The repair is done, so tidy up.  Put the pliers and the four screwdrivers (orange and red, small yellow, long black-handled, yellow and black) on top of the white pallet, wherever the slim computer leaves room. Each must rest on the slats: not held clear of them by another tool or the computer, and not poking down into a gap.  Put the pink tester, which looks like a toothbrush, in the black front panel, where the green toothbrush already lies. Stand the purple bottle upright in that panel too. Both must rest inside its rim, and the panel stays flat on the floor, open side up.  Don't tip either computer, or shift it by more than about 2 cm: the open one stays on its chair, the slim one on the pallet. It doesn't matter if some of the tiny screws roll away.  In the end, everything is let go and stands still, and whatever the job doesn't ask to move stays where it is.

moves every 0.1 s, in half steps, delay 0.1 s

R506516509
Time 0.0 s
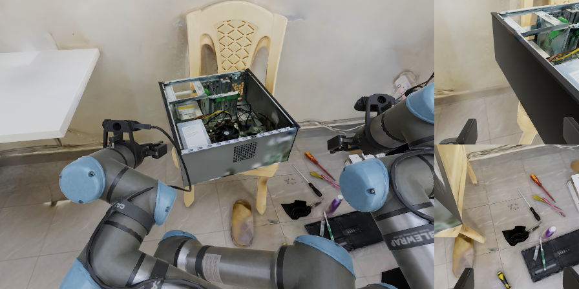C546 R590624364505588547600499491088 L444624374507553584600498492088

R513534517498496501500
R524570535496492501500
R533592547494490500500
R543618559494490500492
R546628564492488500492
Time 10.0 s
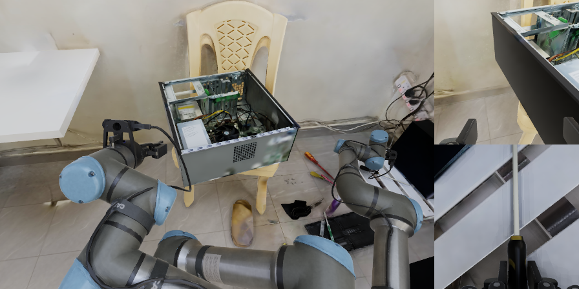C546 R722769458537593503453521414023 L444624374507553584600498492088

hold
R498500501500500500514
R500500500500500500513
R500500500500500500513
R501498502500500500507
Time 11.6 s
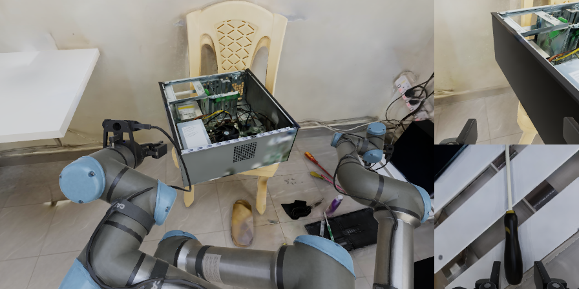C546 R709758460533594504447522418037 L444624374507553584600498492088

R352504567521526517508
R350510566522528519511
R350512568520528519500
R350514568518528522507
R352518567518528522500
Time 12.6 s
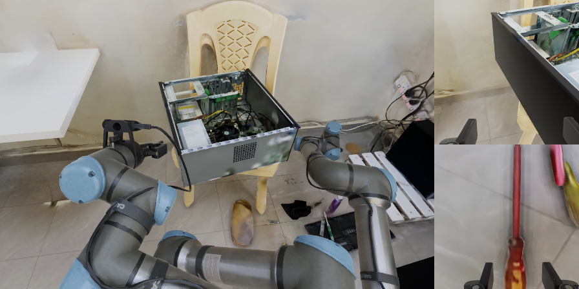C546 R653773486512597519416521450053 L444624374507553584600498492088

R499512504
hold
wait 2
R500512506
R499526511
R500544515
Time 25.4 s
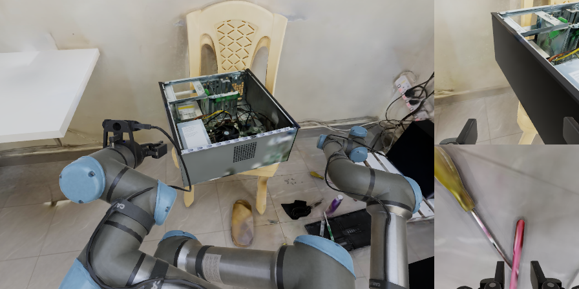C546 R677773454506599490589499546030 L444624374507553584600498492088

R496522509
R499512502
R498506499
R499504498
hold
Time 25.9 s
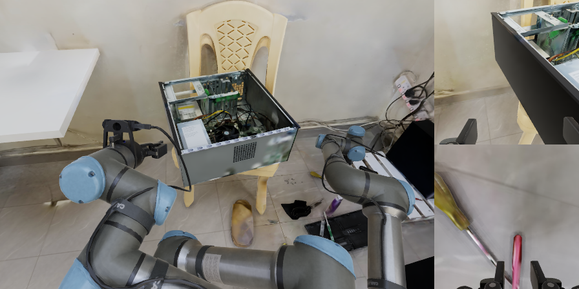C546 R676776457505599491591500542029 L444624374507553584600498492088

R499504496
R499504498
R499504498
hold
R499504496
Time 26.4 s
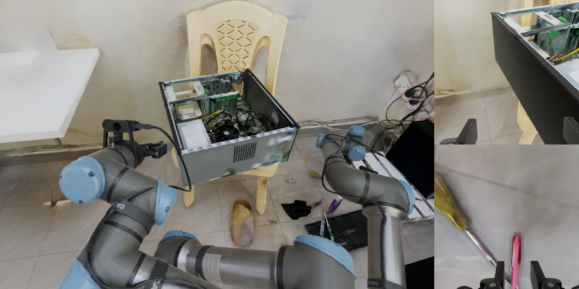C546 R676776457505599491591499542029 L444624374507553584600498492088

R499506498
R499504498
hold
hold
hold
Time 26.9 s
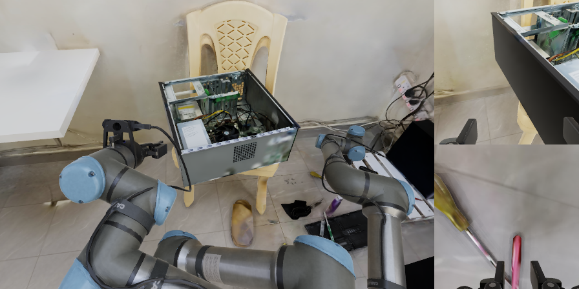C546 R676776457505599491591500542029 L444624374507553584600498492088

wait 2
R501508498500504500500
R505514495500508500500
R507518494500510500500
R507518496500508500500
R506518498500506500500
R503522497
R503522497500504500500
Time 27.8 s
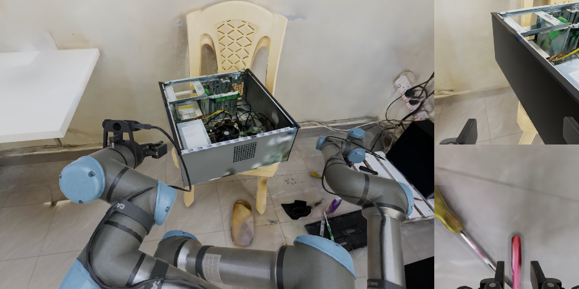C546 R677780456504599490593500537029 L444624374507553584600498492088

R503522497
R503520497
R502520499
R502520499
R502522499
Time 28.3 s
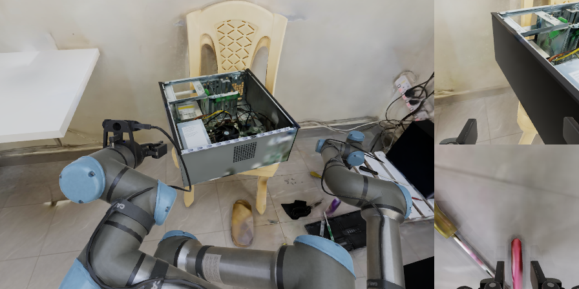C546 R678784455504599490593500536029 L444624374507553584600498492088

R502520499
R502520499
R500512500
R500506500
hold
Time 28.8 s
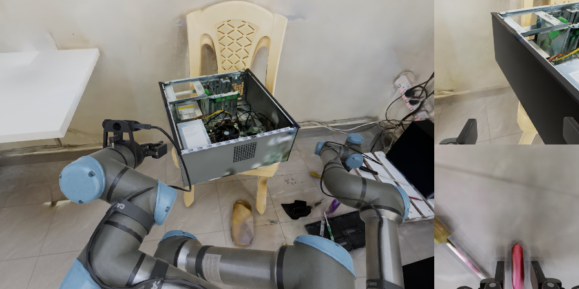C546 R678788455504599490593500536029 L444624374507553584600498492088

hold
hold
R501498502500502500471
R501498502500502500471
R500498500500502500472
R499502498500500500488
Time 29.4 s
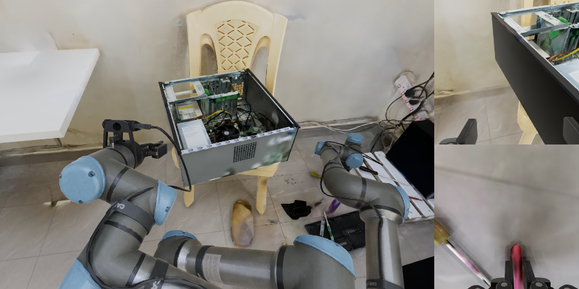C546 R678788455504599490594500535007 L444624374507553584600498492088

R499500496
hold
hold
hold
hold
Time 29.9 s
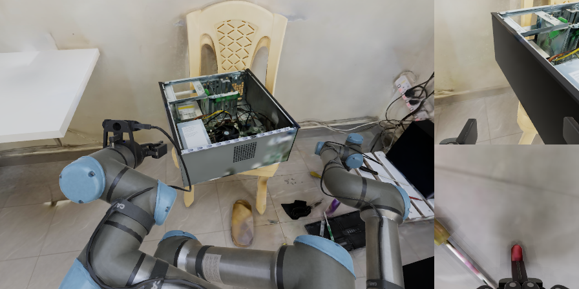C546 R678788455504599490594500535000 L444624374507553584600498492088

R501482498
R501462498
R512456474505498503514
R524460452507496504510
R538476419512494505525
R545480407514494505513
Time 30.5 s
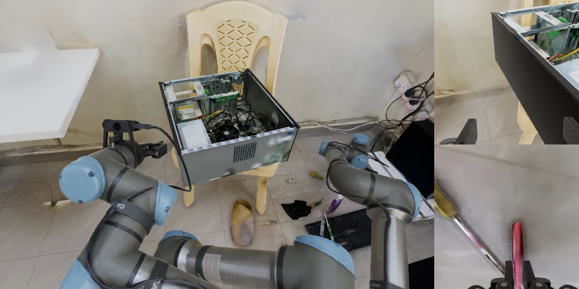C546 R680783449502600493593501536012 L444624374507553584600498492088

R538492417513496503521
R528494443509496504508
R513498478504498501506
R508494492
R503494503
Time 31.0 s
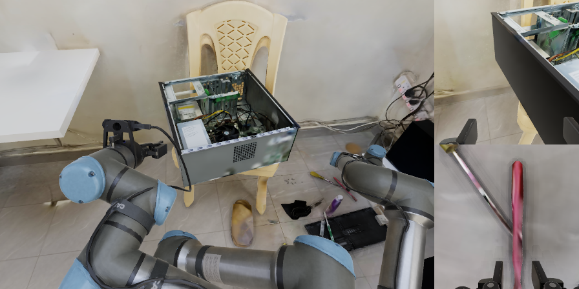C546 R686782435500600499592501539032 L444624374507553584600498492088

R501494502
R501494502
R501494502
R501494504
R501494504
R501496504
R502496501
hold
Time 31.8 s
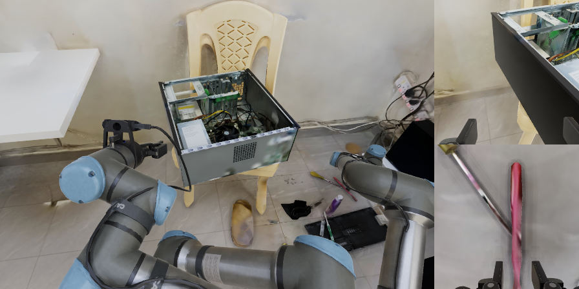C546 R686782435500600500592500539032 L444624374507553584600498492088

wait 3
R499514502
R497530505
R497540505
R496542501
R498532499
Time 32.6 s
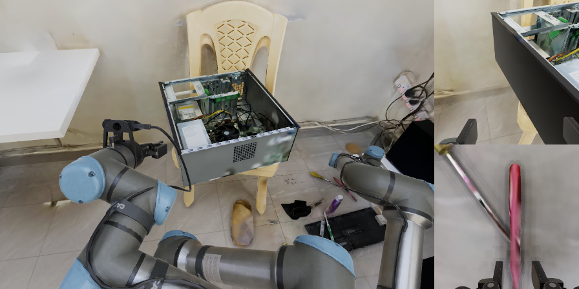C546 R686785436500600500592500539032 L444624374507553584600498492088

R498526499
R498514499500498500468
R498510501500498500468
R498506499500498500469
R498506499500500500485
